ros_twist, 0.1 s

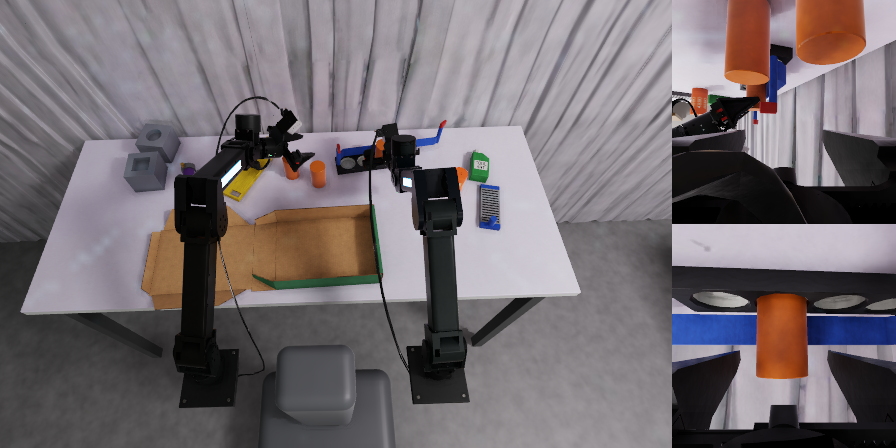R 643 -184 70, 85 19 -50, -22 98 1, 80. L 601 50 141, 43 -80 -43, 88 47 0, 74. Camera -159 -43 1004, 50 1 -87, -1 -100 -2

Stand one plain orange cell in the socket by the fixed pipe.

right_twist: {linear: {x: 0.001, y: 0.000, z: -0.004}, angular: {x: 0.00, y: 0.00, z: 0.00}}
right_gripper: {position: 0.038}
left_twist: {linear: {x: 0.000, y: 0.000, z: 0.000}, angular: {x: -0.02, y: 0.02, z: 0.00}}
left_gripper: {position: 0.073}
